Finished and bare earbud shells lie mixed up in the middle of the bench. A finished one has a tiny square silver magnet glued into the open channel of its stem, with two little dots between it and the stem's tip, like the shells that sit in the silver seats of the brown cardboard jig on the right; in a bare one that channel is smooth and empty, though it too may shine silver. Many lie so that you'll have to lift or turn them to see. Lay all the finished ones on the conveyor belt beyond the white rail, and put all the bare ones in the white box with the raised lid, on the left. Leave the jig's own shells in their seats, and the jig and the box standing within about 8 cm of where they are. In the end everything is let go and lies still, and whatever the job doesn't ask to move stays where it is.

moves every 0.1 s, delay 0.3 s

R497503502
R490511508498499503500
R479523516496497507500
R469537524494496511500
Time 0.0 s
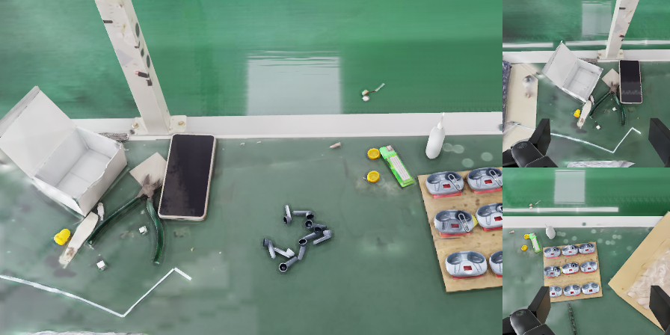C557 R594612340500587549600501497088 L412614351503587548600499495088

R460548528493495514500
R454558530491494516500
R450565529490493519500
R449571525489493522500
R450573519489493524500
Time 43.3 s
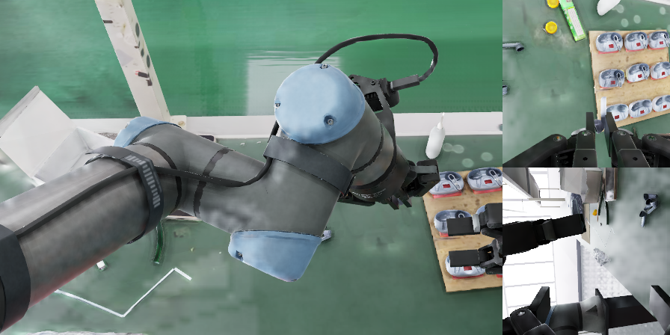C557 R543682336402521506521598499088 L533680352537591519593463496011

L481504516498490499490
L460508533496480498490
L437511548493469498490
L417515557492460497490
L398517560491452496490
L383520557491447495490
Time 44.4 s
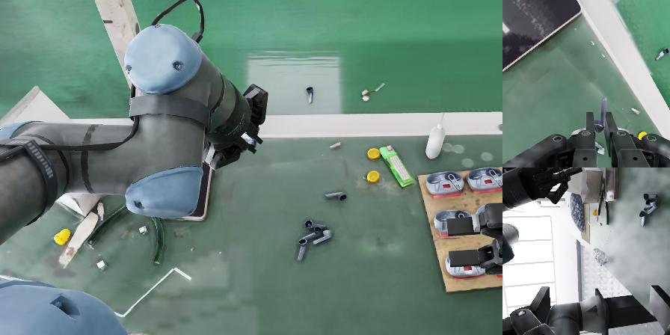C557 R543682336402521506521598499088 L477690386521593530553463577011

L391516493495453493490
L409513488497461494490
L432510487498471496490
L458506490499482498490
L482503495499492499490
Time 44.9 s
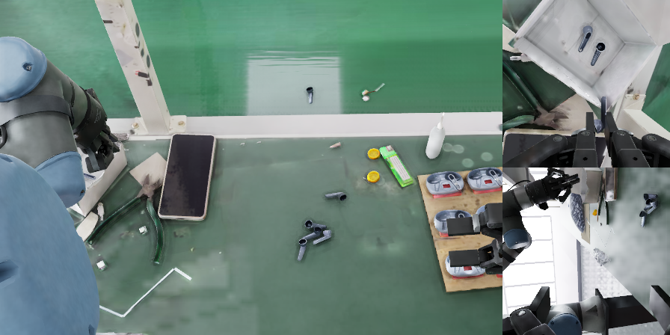C557 R543682336402521506521598499088 L421697391506595532474471592011

L495501499
L500501500
hold
hold
hold
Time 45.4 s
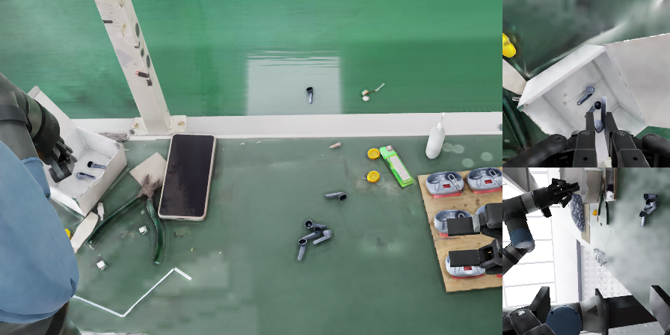C557 R543682336402521506521598499088 L407699389501595531454473585011

hold
L502506500
L503511500
L503516500
L502515500
L501515499
L501515499
L500516499
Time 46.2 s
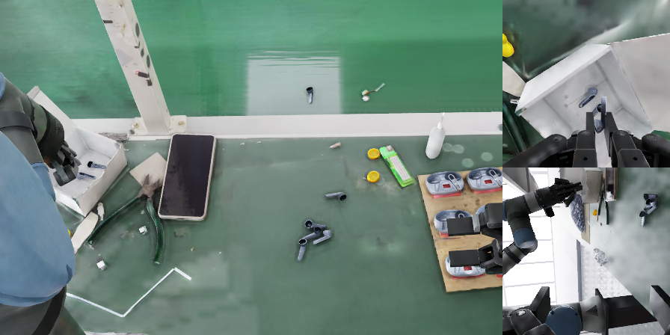C557 R543682336402521506521598499088 L407703389502595531454473585011

L500516500
L500511500
L500507500
L500503499500500500514
L500502499500500500510
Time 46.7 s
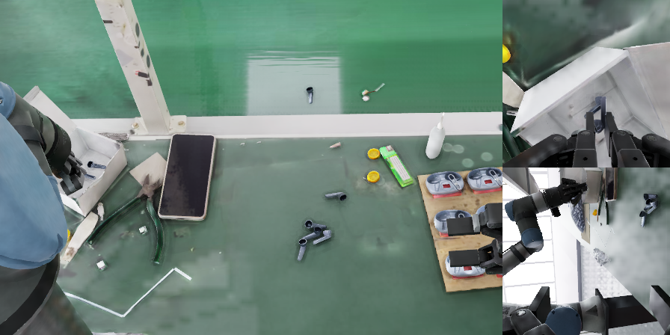C557 R543682336402521506521598499088 L408710389502595531454473585011

L500500499500500500510
hold
L500494500
L500488500
L500483501
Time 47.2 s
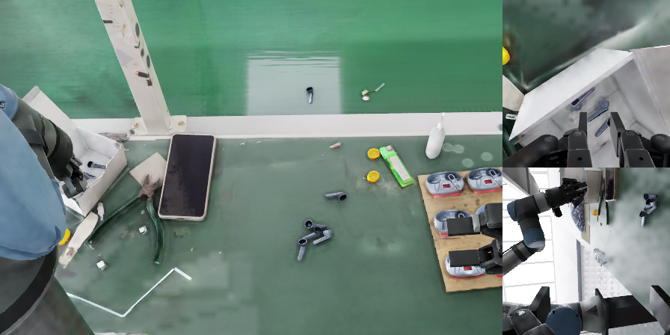C557 R543682336402521506521598499088 L408711389502595531454473585022

L500483501
L500483501
L500483500
L500483500
L500483500
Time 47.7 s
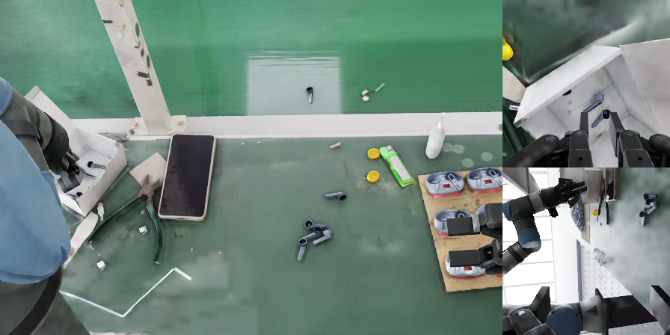C557 R543682336402521506521598499088 L408706389502595531454473585021

L499489501
L499494501
hold
hold
hold
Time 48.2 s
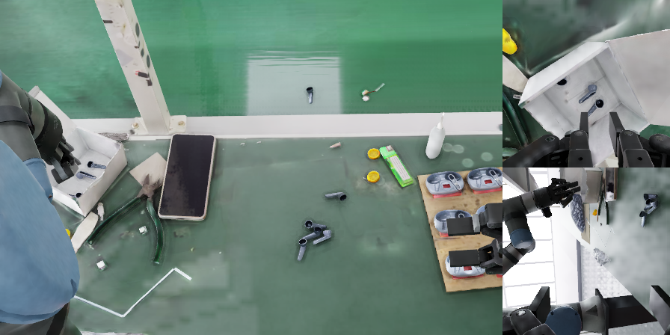C557 R543682336402521506521598499088 L408700389502595531454473585021

L506500503
L525502509498503499500
L553506516495506498500
L582509520492509498500
L606512518490511499500
L625514511489513500500
L636515500488514501500
L641516487488514502500
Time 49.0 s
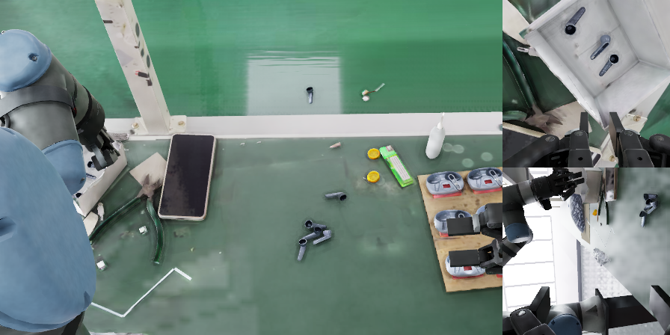C557 R543682336402521506521598499088 L428701394506597524460480589021

L637516475489513504500
L627515466491513505500
L608513462493511506500
L582510465495509505500
L551507475497505503500
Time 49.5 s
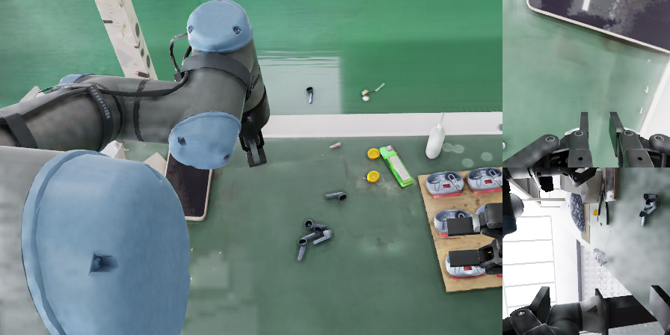C557 R543682336402521506521598499088 L488708388505600506480495598021

L522504488
L505502496
hold
hold
hold
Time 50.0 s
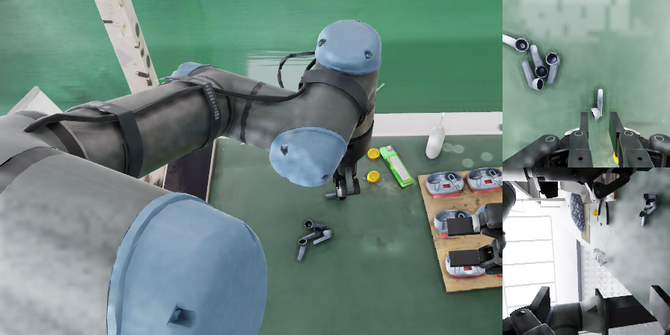C557 R543682336402521506521598499088 L516711376500600500491500600021

hold
L501506500
L501511500
L501511500
L501510499
L501510500
L500511499
L500510500
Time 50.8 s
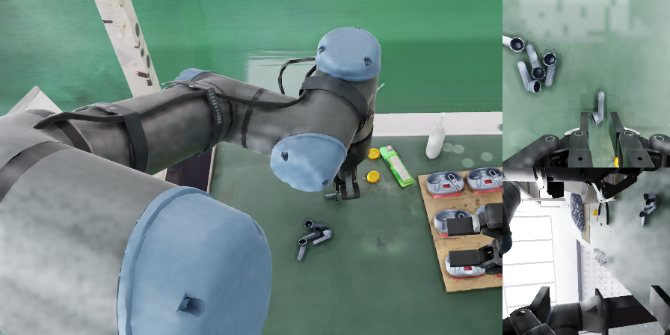C557 R543682336402521506521598499088 L516714376500600500491500600021

L500508499
L500506500
L500504499
L500503500500500500487
L500502500500500500487
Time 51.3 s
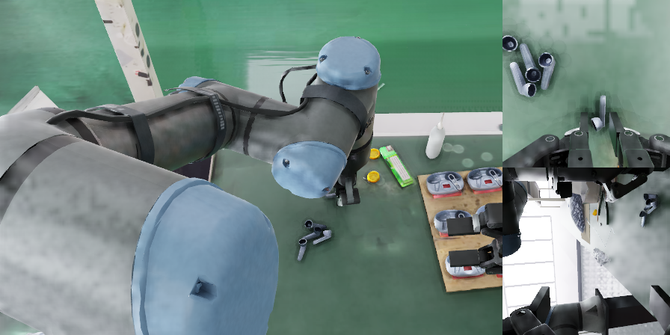C557 R543682336402521506521598499088 L516718376500600500491500600021

L500501500500500500479
L500500499500500501489
L500499499500500501489
L500498500500500500489
L500493501
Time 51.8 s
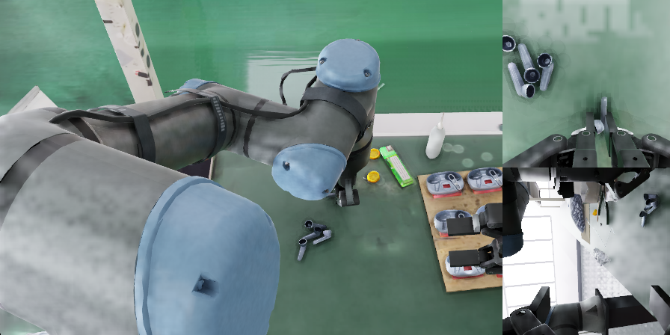C557 R543682336402521506521598499088 L516719376500600500491500600011

L500488501
L500483501
L500481501
L500487501500521500490
L500493501500542500490
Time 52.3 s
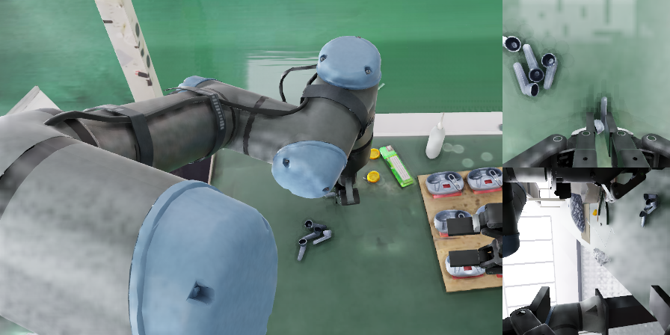C557 R543682336402521506521598499088 L516717376500600500491500600011

L500498502500557500490
L500499501500557500490
L500500501500557500490
L500500501501557500490
L500500501501536500490
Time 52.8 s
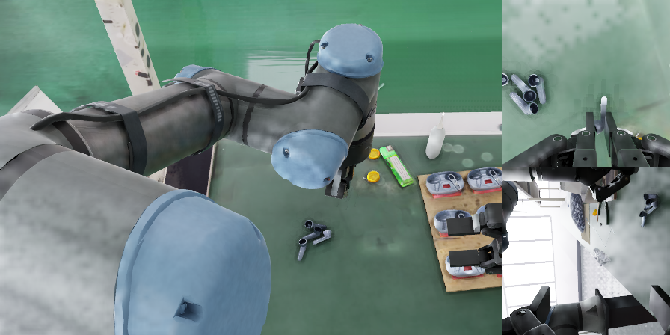C557 R543682336402521506521598499088 L516713376500600499539500592011

L500500500500516500490
hold
hold
hold
hold
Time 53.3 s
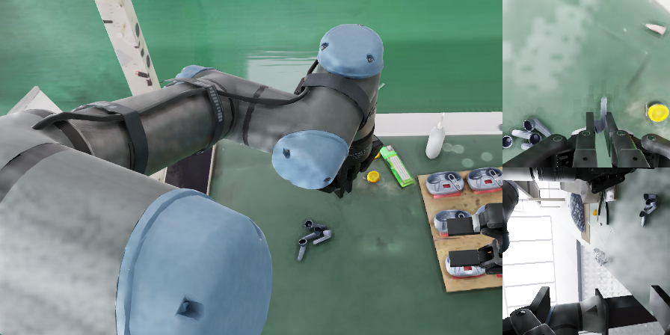C557 R543682336402521506521598499088 L516713376500600500583500555011

L506489493501504498490
L521464473501513493490
L537434445502525486490
L545417425503532482490
L540422422505532483490
L527444441504523488490
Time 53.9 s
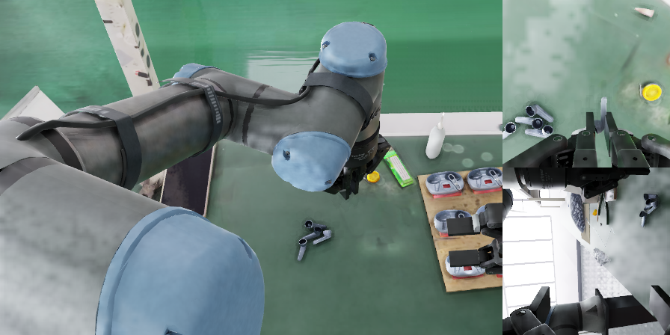C557 R543682336402521506521598499088 L520706370505600500588496547011

L512473470502511494490
L502493492500503498490
hold
hold
hold
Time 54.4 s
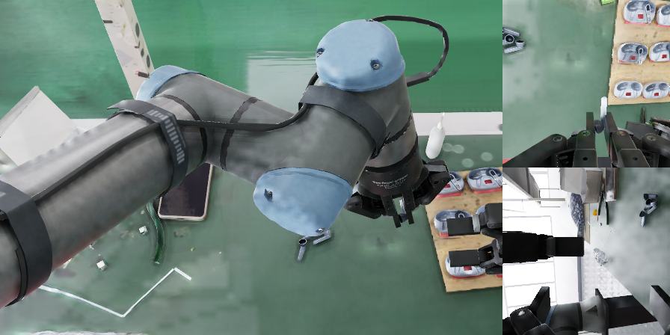C557 R543682336402521506521598499088 L533680345524597499596476513011

hold
L500502511501497501490
L499508541503489502490
L496519582507479503490
L489531618510469504490
L480543639512463504490
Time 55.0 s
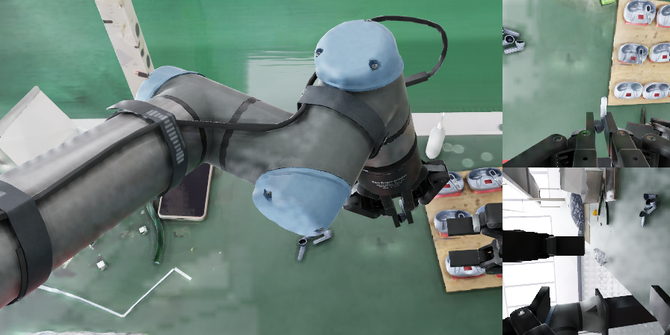C557 R543682336402521506521598499088 L533681347524597500596476515011

L470551646513459503490
L477536594508473501490
L472537585508473500490
L468538580509474500490
L460547594511469500490
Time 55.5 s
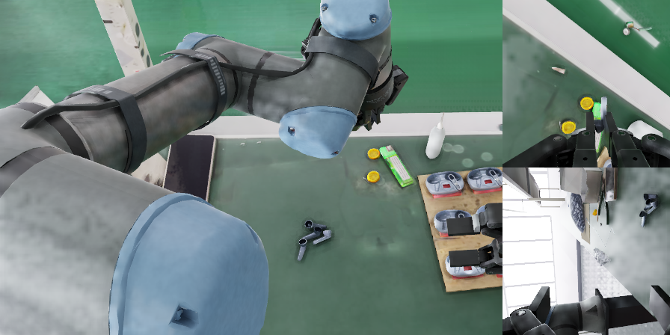C557 R543682336402521506521598499088 L527697401513596525579474556011

L472533558507480500490
L486516526503491499490
L496505506
hold
hold
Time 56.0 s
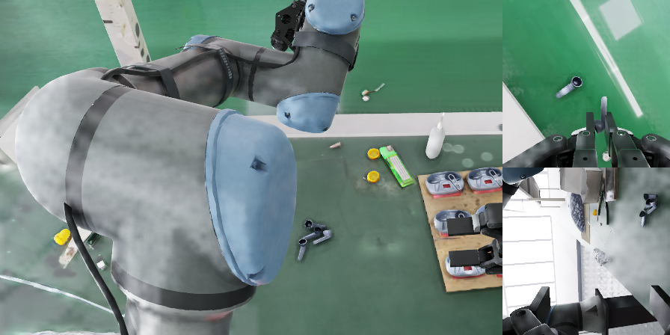C557 R543682336402521506521598499088 L515712433502592540554465577011

hold
L500505500
L500511500
L500515500
L500515499
L500514500
L500514500
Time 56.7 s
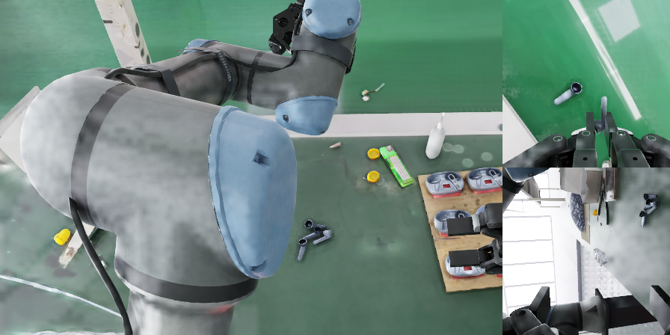C557 R543682336402521506521598499088 L515714434502591540554465577011

L500510500
L500506500
L500505499
L500505499500500501514
L500504499500500501511
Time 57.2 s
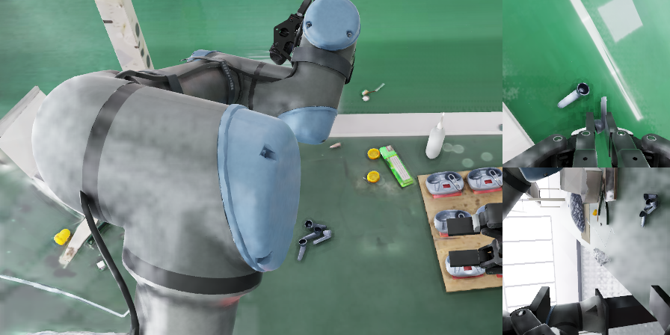C557 R543682336402521506521598499088 L515719434502591540554465577011

L500502500500500500511
hold
L500495500
L500490500
L500485500
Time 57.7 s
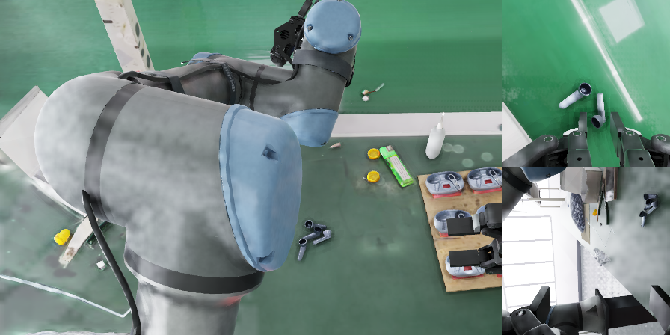C557 R543682336402521506521598499088 L515720434502591541554465577023

L500483501
L500483501
L500483501
L500488501
L500493501
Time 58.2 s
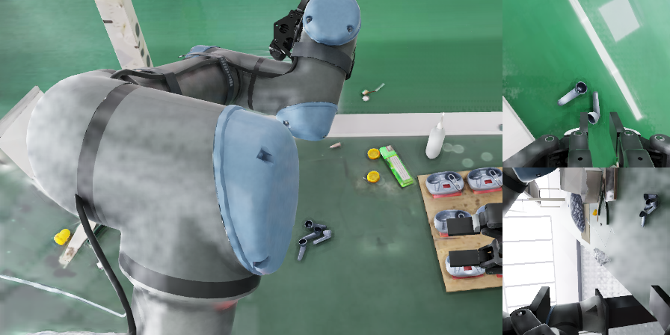C557 R543682336402521506521598499088 L515716434502592540554465577022

L500497501
L500497501
L500498500
hold
hold
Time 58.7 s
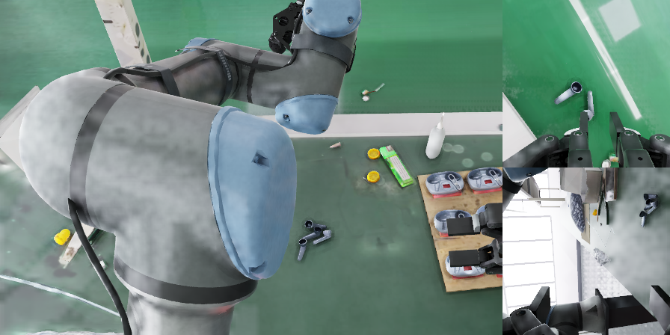C557 R543682336402521506521598499088 L515713434502592540554465577022

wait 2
L498499492498499500500
L494498469494497499500
L489497436488494498500
L483496405483492497500
L479496385480490498500
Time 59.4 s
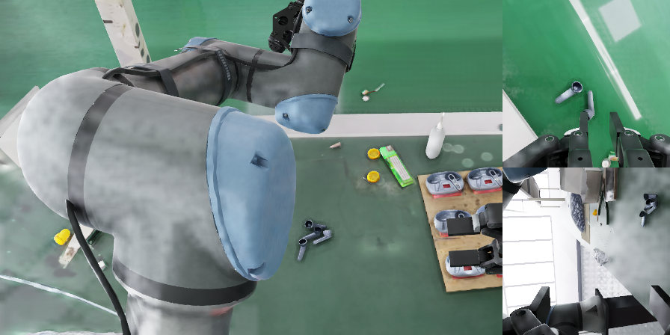C557 R543682336402521506521598499088 L514712432502592539553466578022

L476497375479489498500
L477499379480489499500
L480500397483491499500
L487501432489494500500
L494501468495497500500
